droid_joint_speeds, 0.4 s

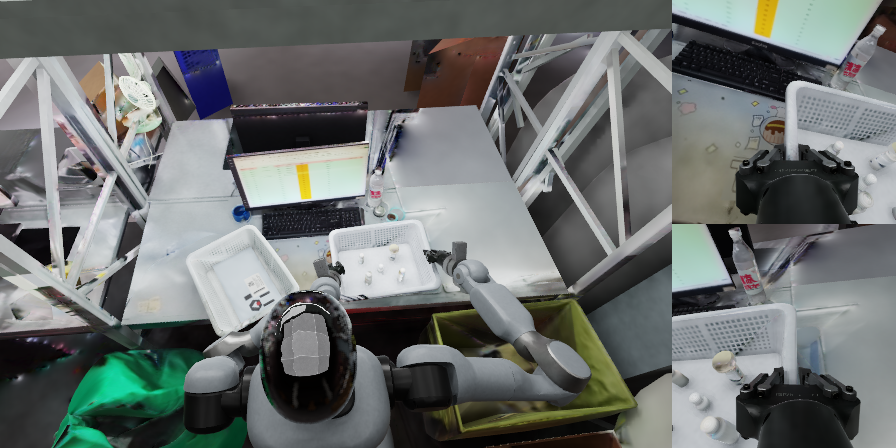R joints -66 15 8 97 84 -25 5, 534 -433 122, 71 16 -68, 6 -98 -17, 22. L joints 43 -76 26 -105 -80 15 -76, 507 -69 121, 71 -15 -68, 8 -95 30, 20. Camera -136 -29 1316, 57 -4 -82, -7 -100 0

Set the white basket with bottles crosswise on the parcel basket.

[-0.05, -0.24, 0.14, 0.15, 0.27, -0.06, 0.07, 1.00, -0.11, -0.07, -0.09, -0.16, -0.16, 0.14, -0.28, 1.00]
